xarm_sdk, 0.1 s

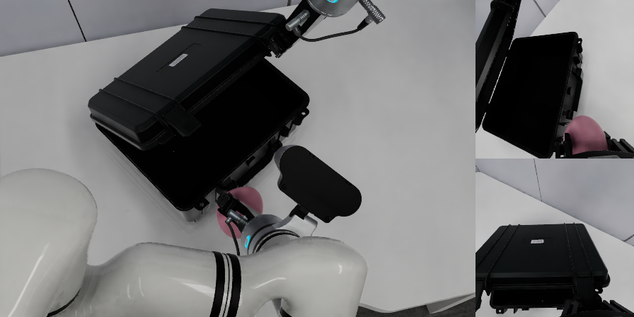R 504 -103 270, 28 19 -94, 55 -83 0, 22. L 334 -15 136, 55 6 -83, -57 -71 -42, 48. Camera 106 38 824, 41 -8 -91, -19 -98 0
right.set_servo_cartesian([504.0, -102.7, 270.0, 179.9, -19.8, 33.7])
right.set_gripper_position(311)
left.set_servo_cartesian([334.2, -15.0, 136.0, -153.1, -20.5, -48.8])
left.set_gripper_position(659)

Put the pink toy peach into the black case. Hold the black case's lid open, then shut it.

right.set_servo_cartesian([529.1, -86.1, 297.3, 179.6, -18.2, 33.9])
right.set_gripper_position(154)
left.set_servo_cartesian([357.5, -3.3, 157.6, -148.8, -20.1, -52.2])
left.set_gripper_position(413)
